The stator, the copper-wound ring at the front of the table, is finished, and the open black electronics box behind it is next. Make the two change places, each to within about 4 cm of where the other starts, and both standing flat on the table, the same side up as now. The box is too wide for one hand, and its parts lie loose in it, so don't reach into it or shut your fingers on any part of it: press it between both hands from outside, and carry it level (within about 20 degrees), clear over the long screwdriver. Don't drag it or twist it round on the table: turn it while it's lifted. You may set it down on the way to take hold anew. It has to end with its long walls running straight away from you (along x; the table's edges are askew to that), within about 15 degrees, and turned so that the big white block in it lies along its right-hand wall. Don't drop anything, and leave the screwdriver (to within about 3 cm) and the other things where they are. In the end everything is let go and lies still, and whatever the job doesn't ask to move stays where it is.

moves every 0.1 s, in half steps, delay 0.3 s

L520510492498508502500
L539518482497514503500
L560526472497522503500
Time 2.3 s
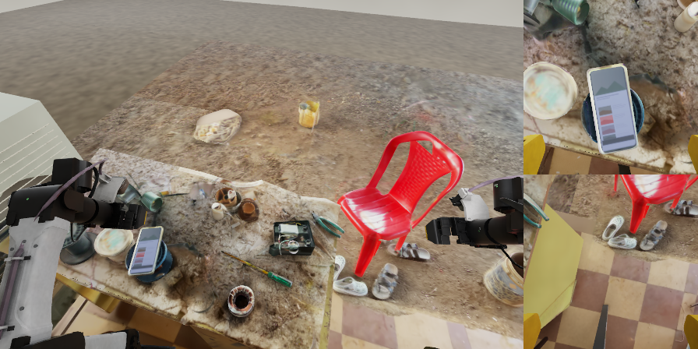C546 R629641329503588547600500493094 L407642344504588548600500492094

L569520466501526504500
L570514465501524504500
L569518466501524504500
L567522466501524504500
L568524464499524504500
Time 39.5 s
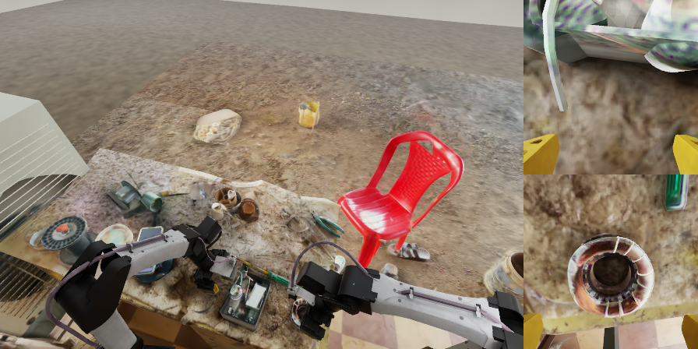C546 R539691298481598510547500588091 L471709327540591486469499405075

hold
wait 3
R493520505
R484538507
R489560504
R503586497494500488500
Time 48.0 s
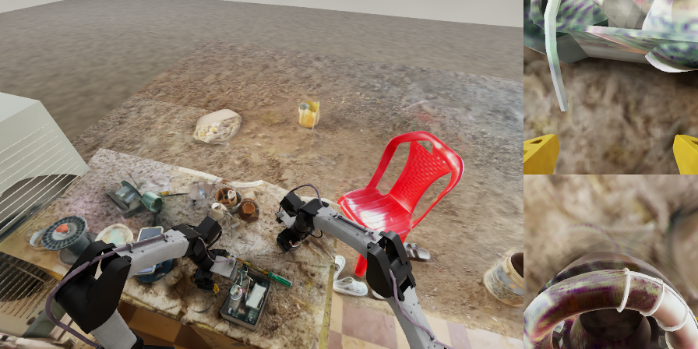C546 R534710364487598516579500561084 L471709327540591486469499405075

R503504503
R502502500
hold
hold
hold
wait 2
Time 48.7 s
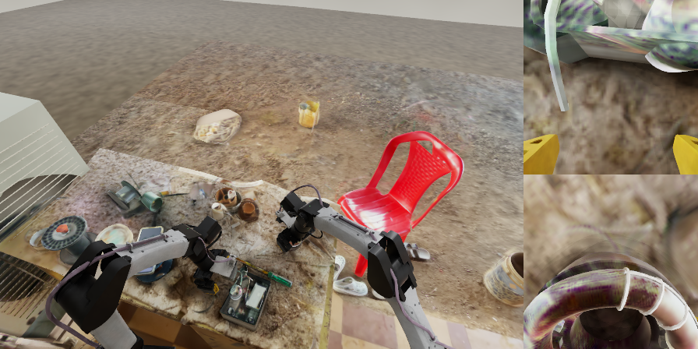C546 R534710364487598517580501560084 L471709327540591486469499405075

R502502500500500500514
R502502500500500500510
R502502500500500500509
R503500495
R503500495
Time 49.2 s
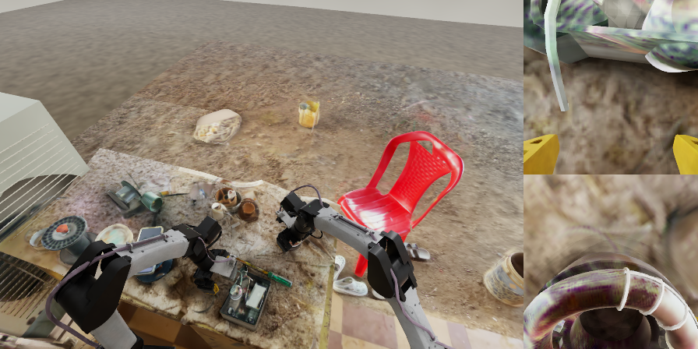C546 R534711365486597518580501560088 L471709327540591486469499405075

R501498496
R500472498
R500446498
R492402506 L497474495500496500500
R485368513509498506500 L494450492500490500500
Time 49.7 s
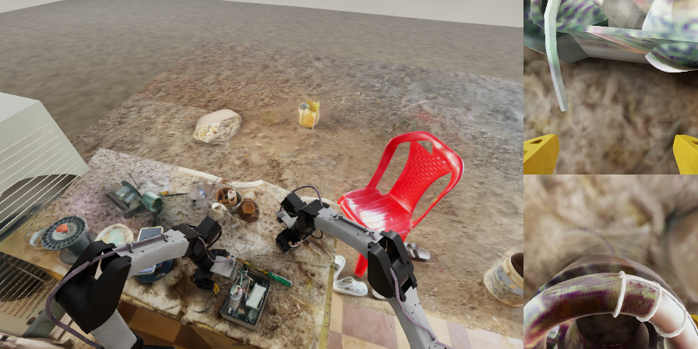C546 R535711364487598517581501559093 L471709327540591486469499405075

R479386501513492513500 L495422493502486498500
R476422488516484520500 L500400498509482496500
R486456472508480518500 L502406498509482496500
R485464449507472524495 L505428489509472498500
R475464437511464531495 L503450478506460499500
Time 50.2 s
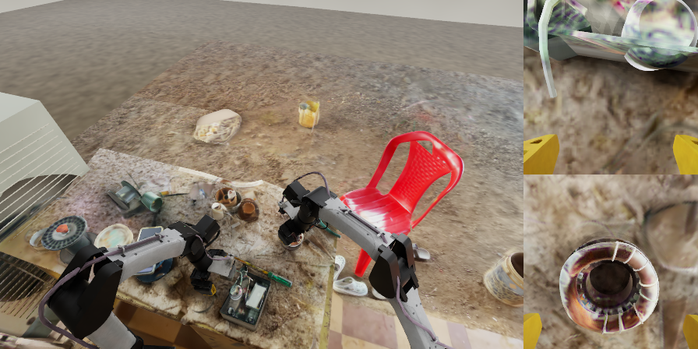C546 R536695364486598517580501560093 L469702324539591484472495404075

R473464420510456535493 L504468466502450500493
R468464413512452538500 L498488456497442503493
R462472407512450538495 L495506452494436507492
R459480402510450537500 L493512451494434509500
R457488402508450537494 L492512455494430507494
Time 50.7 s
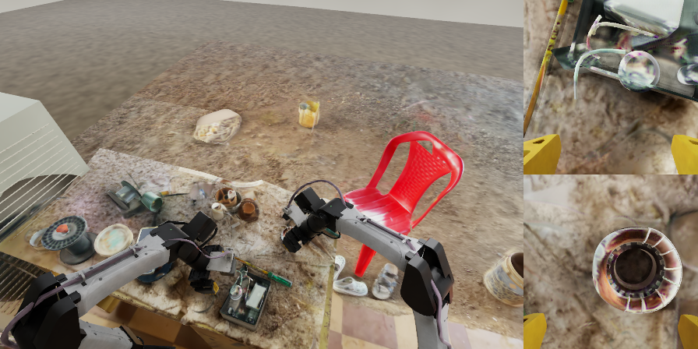C546 R535691355468592522570508570086 L472689320544590496489501401071

R458492404510450537495 L491512459497430505500
R456494406510448537493 L488514460497428505494
R456496406510448537495 L490514463499428506495
R452500405510448537493 L489512467499426506494
R455504408510452535495 L490512473501428504500
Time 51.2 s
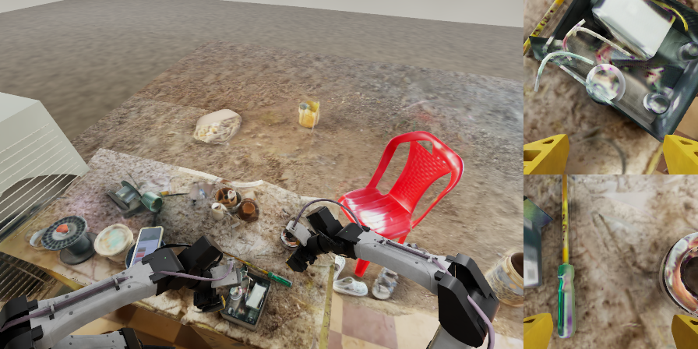C546 R530691340443580518548515587076 L475688309541591508522499402060

R464500424506462526500 L484512488503440503500
R470496434505466522495 L479512493503448503495
R472490444507470522495 L479512493503454505495
R473492447507472522500 L481510492505460503500
R477494450506474518500 L485508495505464503500
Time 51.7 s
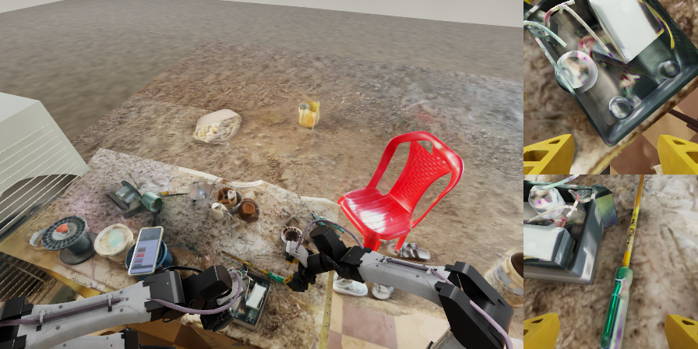C546 R523695326425566507523516596068 L477689300535592518552497415053

R479492456505476515500 L485508501505470503500
R480492461505478513500 L487508503505474503500
R481494465503480513500 L491506504506476501500
R484498463504482511500 L491506502505478503500
R484500463504482511500 L491506502505480503500
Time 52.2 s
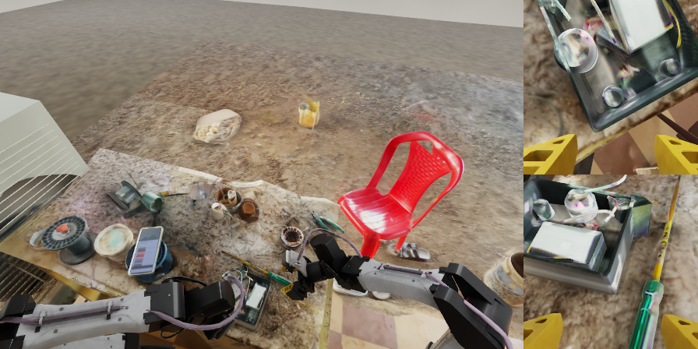C546 R520696320419558501511514598064 L476689296530593524567498426050

R486504464502482509500 L493502503508482502500
R488502473501484506500 L496500507508486502500
R491502477501488504500 L495498511508488502500
R490502481501490504500 L497498514508492502500
R492504482499490504500 L499496512508494500500
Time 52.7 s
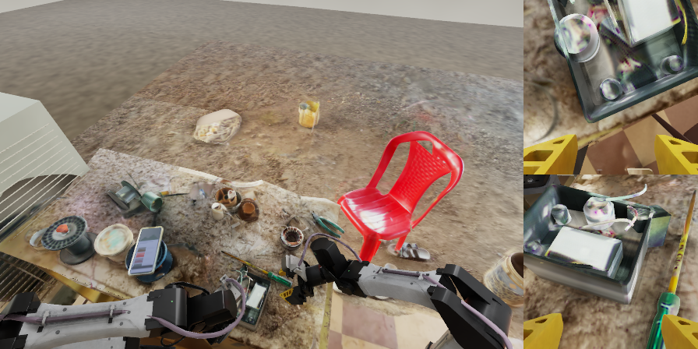C546 R518696317415553498505512599064 L476691294526593526573498432050

R492502482500490502500 L499494512506496499500
R492504482500490502500 L500496510506496499500
R493504486500492502500 L501496506
R496504491 L501496504
R499506496
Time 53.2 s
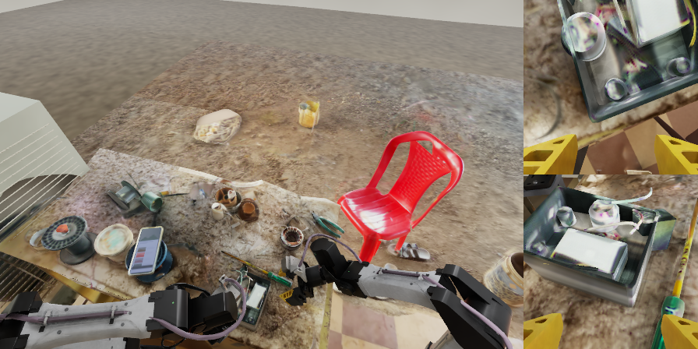C546 R518695316415552496503512599064 L475691295525593528575500434050

R498504498
hold
hold
hold
hold
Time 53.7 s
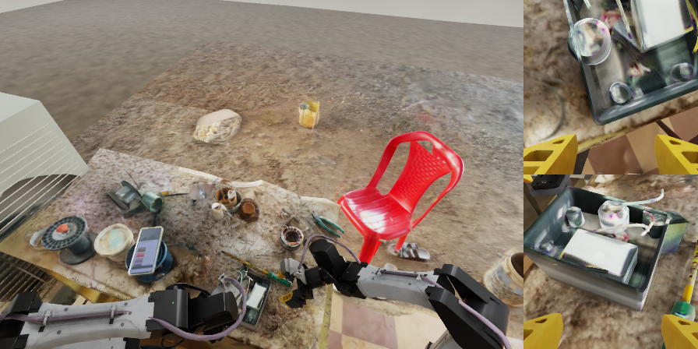C546 R517696314414551493499512599064 L475690296524592530576501435050

R491514504 L505514507
R482526506 L511528513
R478536505 L506548512
R475534509 L490568506496502507500
R473524512 L475584502495500511500
R474514517 L471584500495500511500
R477500519502506500500 L470566497495502511500
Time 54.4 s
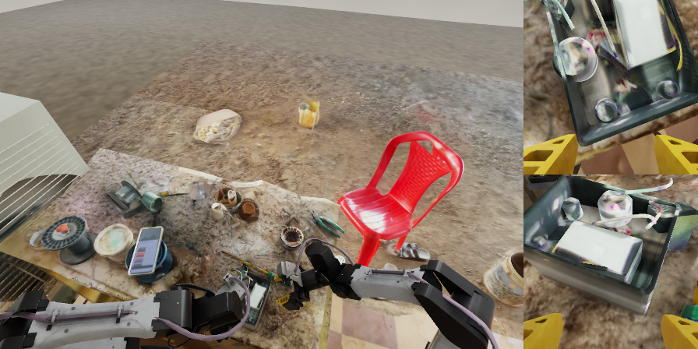C546 R515701314415551492498512599064 L480692297530590531576498435050

R477494521503506503500 L464570496495502515500
R477494521503506503500 L460580495494502519500
R477496519502508500500 L458588495493500521500
R500500500500500500500 L500500500500500500500
R500500500 L500500500500500500500
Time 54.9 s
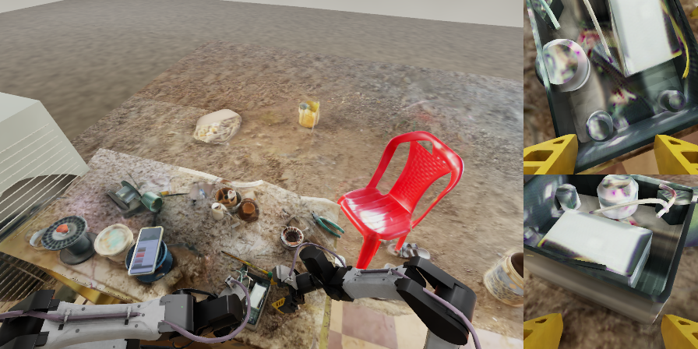C546 R512706313415552490496513599064 L482697297533589532576495435049

L499494504
L497494503
L497494503
L497498503
L497498503
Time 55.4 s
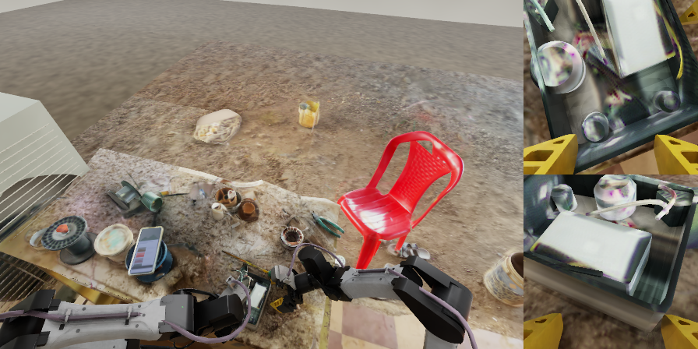C546 R511707314415552491497512599064 L483696297535588532575494434049

L493482503499498506500
L489464502498498510500
L485468503498498508500
L481482504499498506500
L470496504498498508500
L481494504
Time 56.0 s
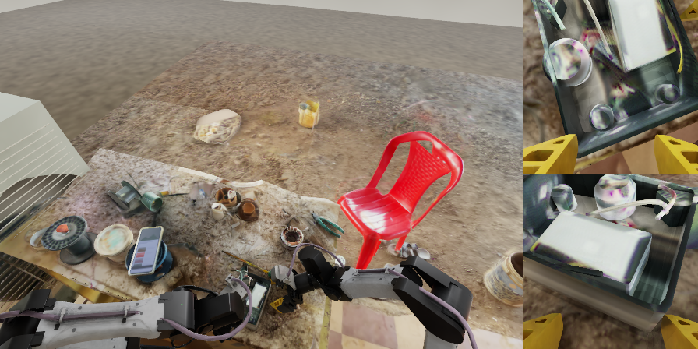C546 R511707314415552491497512599064 L481693297531590531575497434049

L485494503
L483496504500500500500
L477500503
L475506502
L470510504499500504500
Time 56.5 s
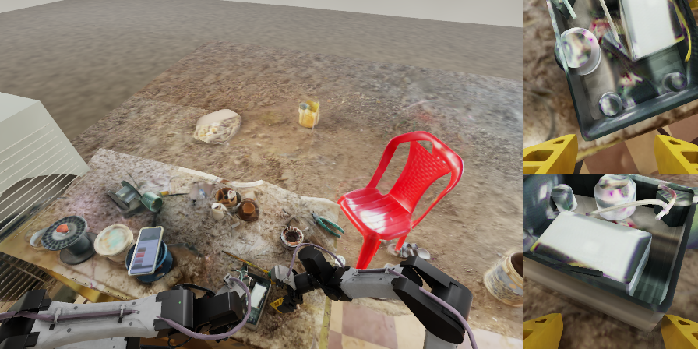C546 R511707314415552491497512599064 L478692296527592530576500435049

L469516503498500508500
L470520504498500508500
L475520502498500508500
L475520501499500506500
L477518501499500506500
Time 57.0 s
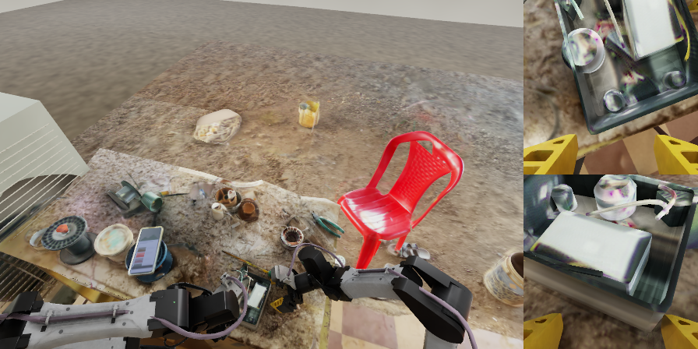C546 R511707314415552491496512599064 L477690296528591531576499435049

L477518501499500506500
L483512502
L490508500
L494504499
hold
hold
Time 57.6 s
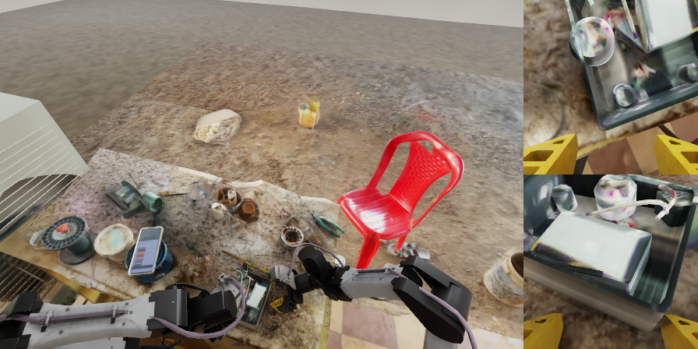C546 R511707314415552490496512599064 L475692297525592530576501435049

hold
L500516498
L500530498
L502542498
L502546498
L500548498
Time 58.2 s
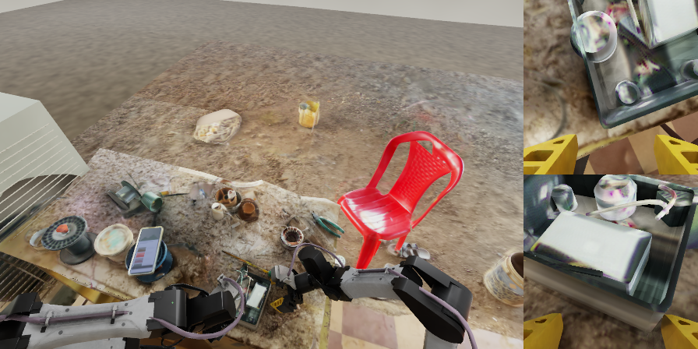C546 R511707314415552490496512599064 L474694296525592530576501435049

L498552498
R495500505500502500500 L500554498497500505500
R490500508 L500550498497500505500
R488502509500504500500 L498538498
R483502513 L504528501
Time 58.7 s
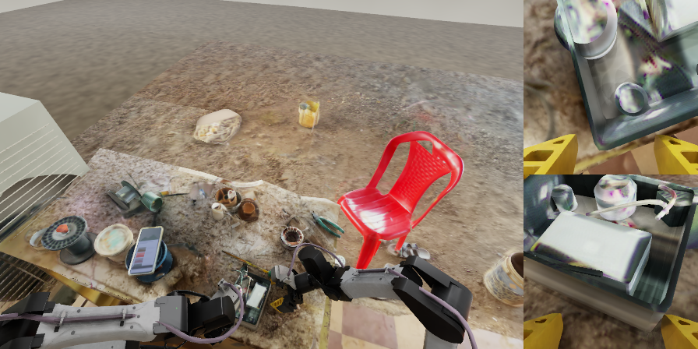C546 R511707314415552490496512599064 L474702297527591531576500435049

R478502514502508500500 L514522503
R479502512502508498500 L517518506
R481504510501508496500 L517512506
R481504510503506497500 L519506506
R480504508503506497500 L527500508
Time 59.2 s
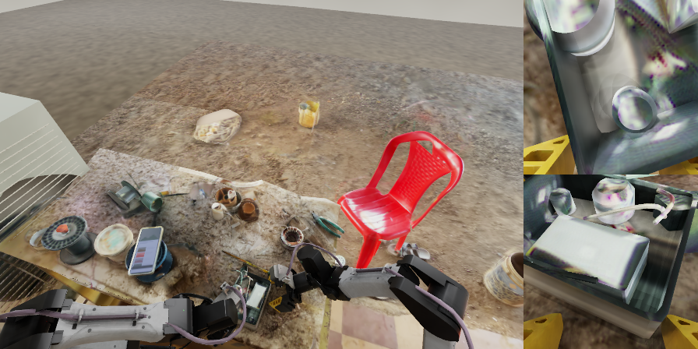C546 R510707314414550490496513599064 L475708297525592530576500435049

R480504506503506497500 L533498509
R480504506503506497500 L535494510
R483504504503506497500 L535488508501500494500
R485504503 L531486507501500494500
R487504503 L529488507501500494500
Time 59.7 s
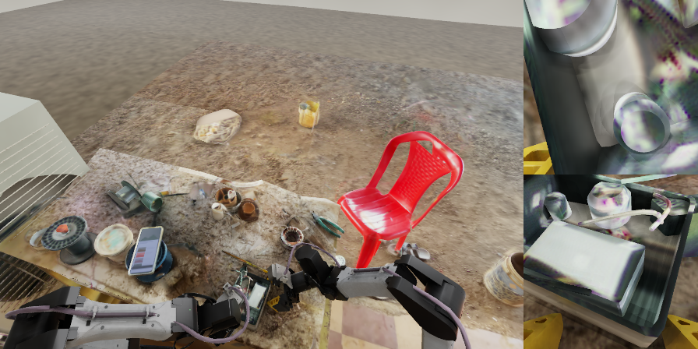C546 R508707315414550491497513599064 L475711297522593529576502435049

R487504503 L527488506501500494500
R487504503 L527488506
R491504502 L521490505
R491504502 L517488506
R493502503 L513490507
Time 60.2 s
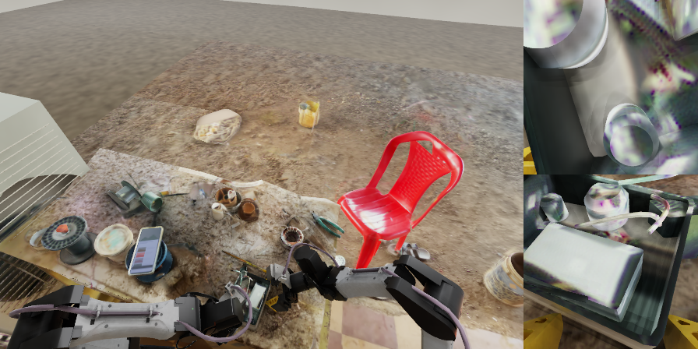C546 R507707315414551492498513599064 L477711297523593528576502434049

R493502503 L510490509
R493502503 L510490509
R493502503 L510490509
R493502503 L510490509
R493502503 L508490508
R493502503 L510490509
R493502503 L510490509505498497500
R493502503 L510490509
R493502503 L510490509505498495500
R493502503 L510490509505498495500
R493502503 L508490508505498495500
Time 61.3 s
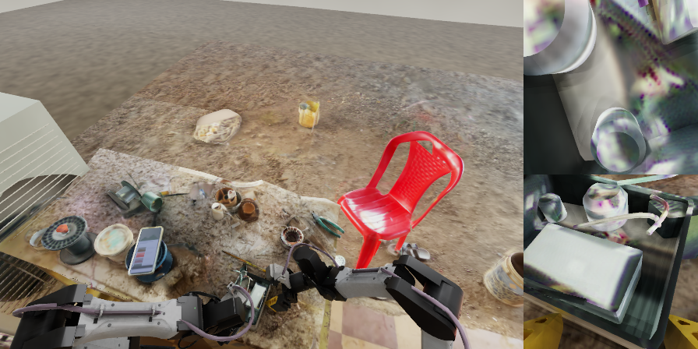C546 R507707315414551492498512599064 L478711297523594527575501434049

R484490472497490505500 L526474514509498486500
R476476441495476511500 L540458521516496477500
R467462419492466517500 L557438529521494470500
R460448395491456523500 L573418539525492461500
R456434387492450527500 L580408547528492457500
R451420380491446531500 L585396550531490454500
R447400381496444536500 L593382552532492450500
R443378382499442541500 L599366553533490444500
R440358386502442546500 L600354556534490442500
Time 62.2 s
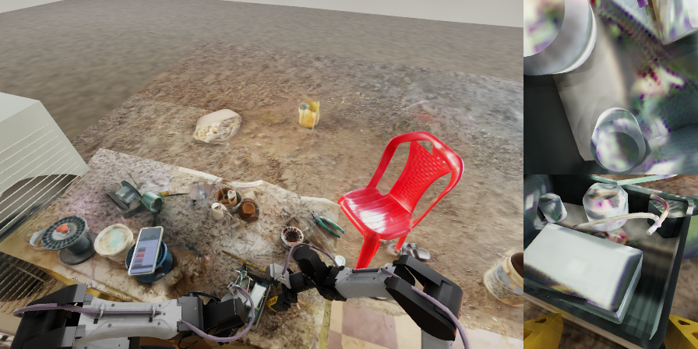C546 R507707315414551492498512599064 L478711297522593528575501434049

R435338387505440548500 L604340556534490440500
R436324385505438550500 L600330556532490440500
R438308383507438551500 L597320553530488439500
R442300386508436553500 L596316548530486439500
R448300388510434554500 L592316547532482440500
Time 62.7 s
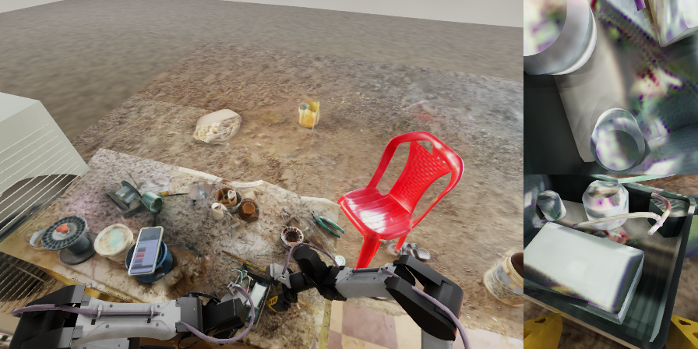C546 R507707315414551492498513599065 L478709297523593529575502434050

R446322387508424553500 L587340550531470444500
R444342387508418553500 L582362553530460447500
R438348385508410557500 L575372556533450446500
R436356383507402561500 L569380559535440446500
R433368380501400560500 L562392559536438451500
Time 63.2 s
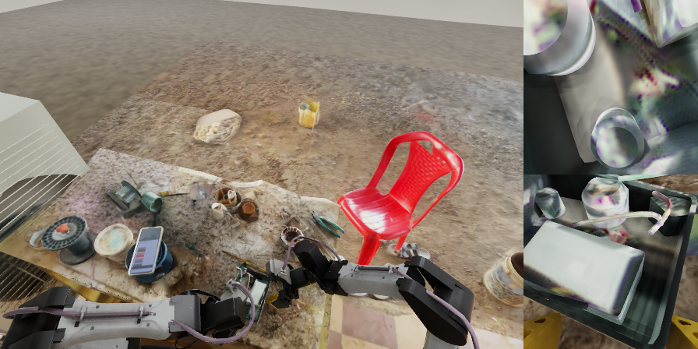C546 R507700315415551488494513599065 L478702296523592531577502436050

R436378377497402557500 L560398561537440453500
R437388371490410551500 L553412563540448458500
R438398367485418548500 L544426567543454465500
R443414364482428545500 L537440572543464473500
R448428359479436540500 L530450576544470477500
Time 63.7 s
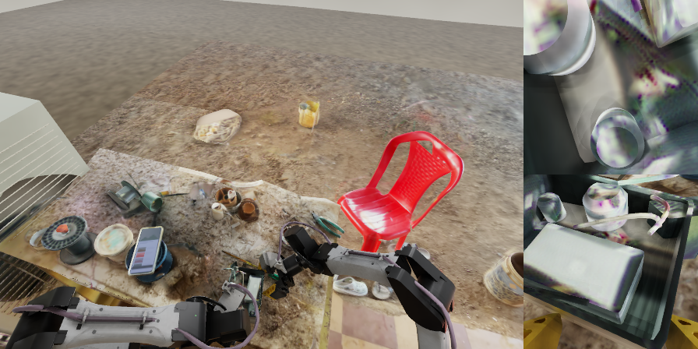C546 R502697319418549471473512596065 L479700294518591537589501454050

R461450356474444533500 L529456578544478479500
R468470351470450526500 L529464580544482479500
R470476354470452524500 L529468582546482480500
R469480356472454522500 L527470582546482480500
R466468361476454525500 L528458584546482478500
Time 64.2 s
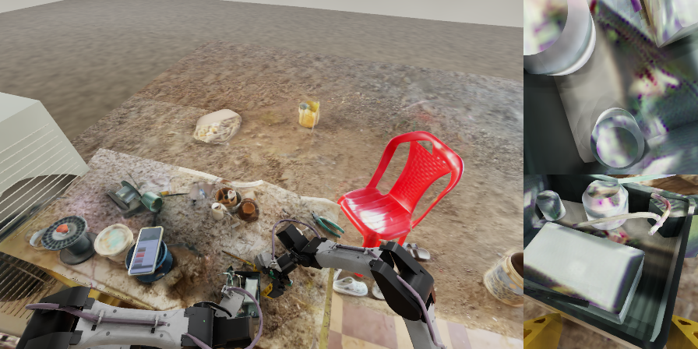C546 R500702319421549463465514593065 L479704293513592536593502462050

R463464364476456523500 L528452584547482476500
R464464377479460520500 L527450578544484477500
R466466388481464518500 L527448572539486480500
R471476418489474514500 L516464557532490487500
R477486448494484509500 L507482543522494493500
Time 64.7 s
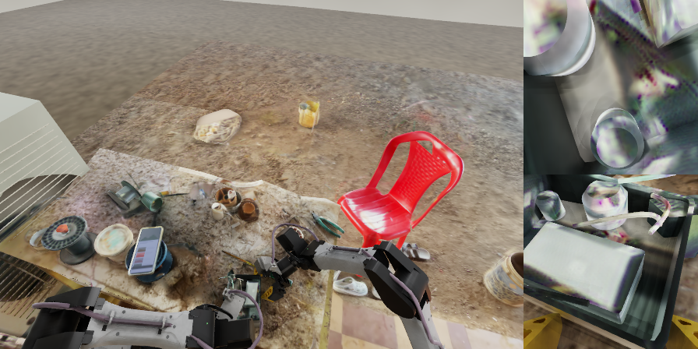C546 R501707319422549462465515592065 L480709292514593534593499463050

R484492470499492506500 L496494528515496495500
R492498492503498503500 L486506515508496500500
R502500502506500501500 L476508505506496501500
R509502512508502500500 L467510492503496503500
R517496516508500500500 L458506486
R524492520506500501500 L450500485506496501500
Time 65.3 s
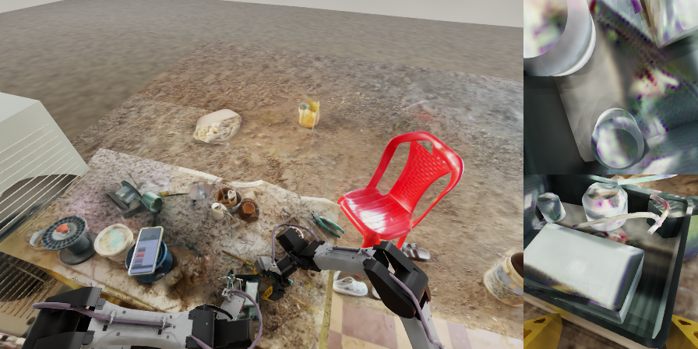C546 R501707319422549462465514592065 L480709292514593534593499464050

R522490519506500501500 L450502485
R518488519506502501500 L450514485498498508500
R514486518505502503500 L450526487497500514500
R512486519505502503500 L450528487496502516500
R514486518505502503500 L450528487496502516500
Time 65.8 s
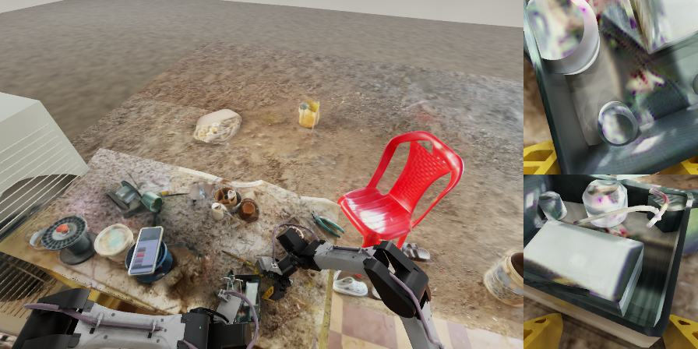C546 R502708319422550462464514592064 L480706291519590538594494466050

R512486519505502503500 L450528487495502515500
R509486514505502503500 L459526489495502511500
R508486512505502503500 L474518490496502507500
R504486509 L488510491495502505500
R503486505 L494506492
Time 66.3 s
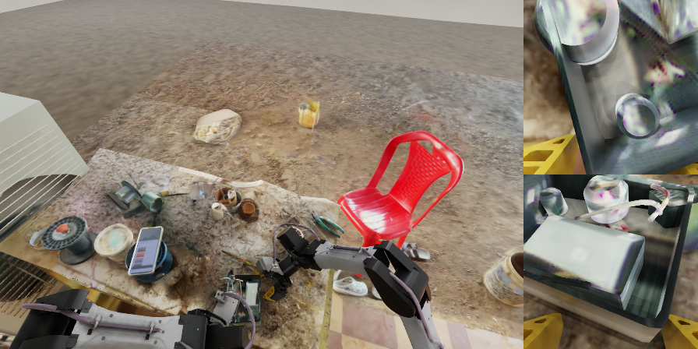C546 R502708319423551462464514592064 L476707291516591538594498467050

R502486502 L497504495
R500490500
R500496500
hold
hold
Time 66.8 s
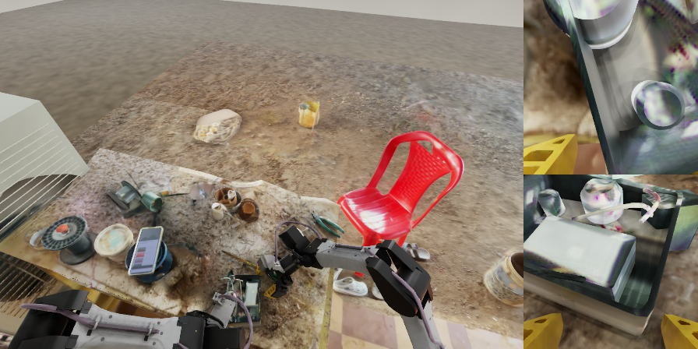C546 R503706321422550464464511593064 L474709290514592537594499466050

hold
R507480504 L500474500502500500505
R515456507 L498450500502500500505
R525428516502506502506 L508416500501500494513
R529406525505510505506 L529388498501500486511
R540398530505516505519 L531384499502500484524
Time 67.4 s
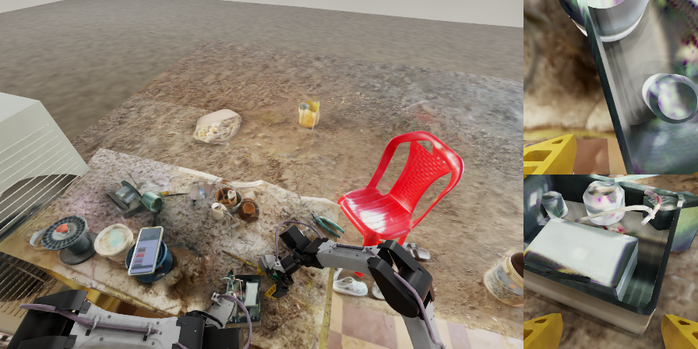C546 R504705320422551463465513593064 L471708290510593536594503466052

R551404528502522502516 L521392497501500486519
R548426523498524500516 L515412497503500488520
R541446519495522497509 L517426498503500488512
R524478512493516494500 L519450498502500490506
R513500507494510492500 L520466501502500490500
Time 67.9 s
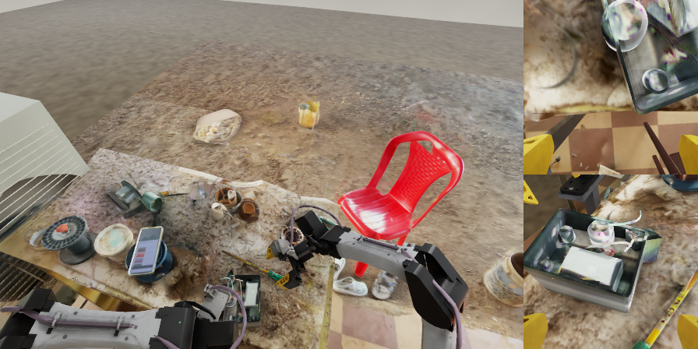C546 R512686325417549472472508596087 L469690289510593536594503466085

R505514503494506492500 L520476501502500490500
R503514505495506493500 L518478500502500492500
R501514504495506493500 L518478500502500492500
R501512504495506493500 L518478500502498492500
R502512502497504495500 L514484501501498494500
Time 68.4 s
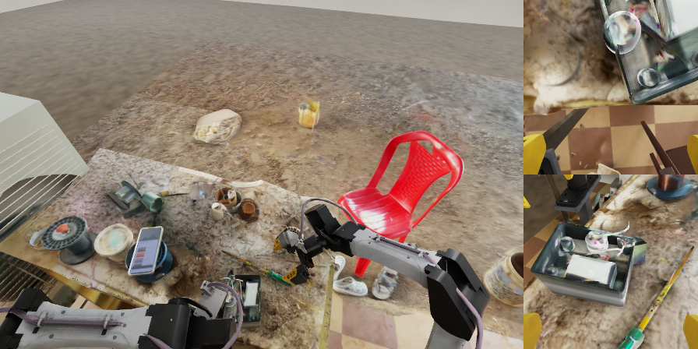C546 R516679327416548477478508597093 L469685289511593536594502466093

R502510502 L508492502
R500506500 L503498503
R500504500
hold
hold
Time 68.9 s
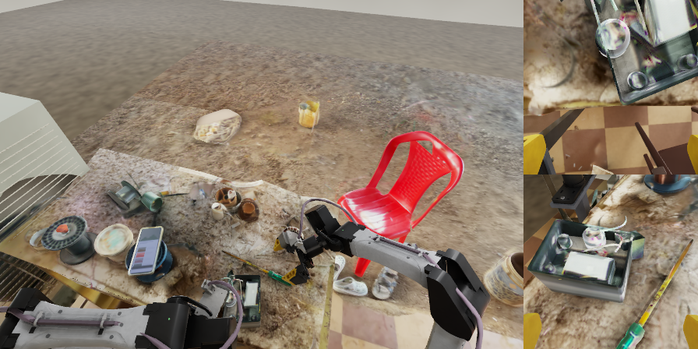C546 R517680327416550478481510598093 L471683289514592536594498466093

hold
hold
hold
hold
hold
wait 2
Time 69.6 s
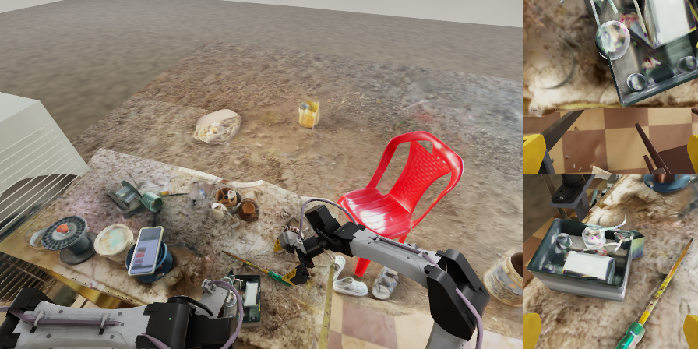C546 R517681327416550478481510598093 L471682289514592536594499466093

hold
hold
hold
hold
hold
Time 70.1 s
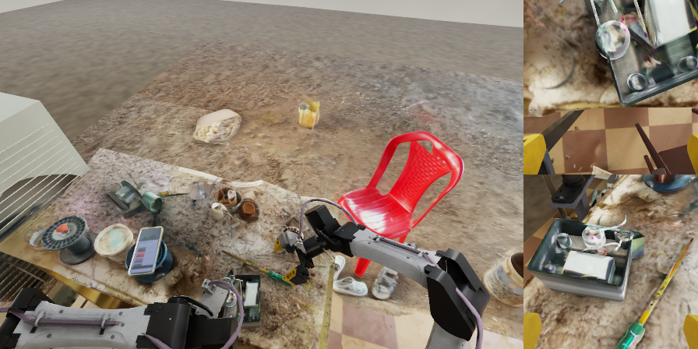C546 R517681327416550478481510598093 L471683289514592536594499466093

done
